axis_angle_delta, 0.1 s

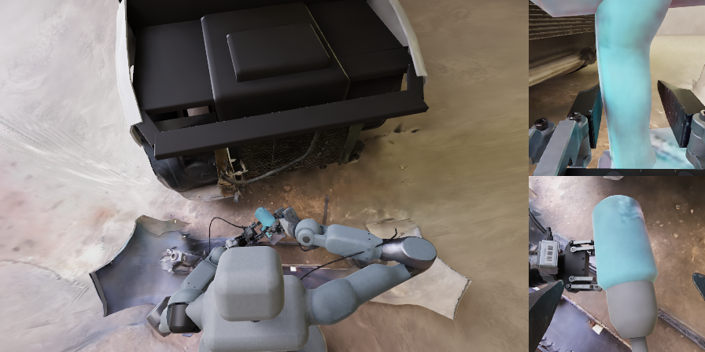R 391 -80 480, 49 38 -79, 57 -82 -4, 98. L 446 -50 324, 55 -83 4, -83 -55 -1, 43. Camera -91 -42 1652, 53 0 -85, -4 -100 -2

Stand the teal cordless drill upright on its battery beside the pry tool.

right position: 0.3 0.3 -0.5; rotation: -0.25 -0.37 0.90 1.5; gripper: 9.9
left position: 0.0 0.1 0.0; rotation: 0.67 0.55 -0.50 0.1; gripper: 0.0
